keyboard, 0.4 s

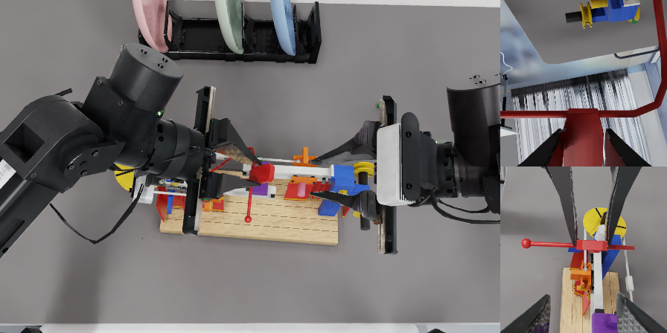R 105 481 210, -83 54 15, 7 -18 98, 36. L 26 508 226, 80 60 5, 7 -17 98, 21. Camera 853, 4 91 42, 100 -4 0

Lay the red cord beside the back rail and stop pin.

R> x1 L> d7 f8 s4 l1 x21
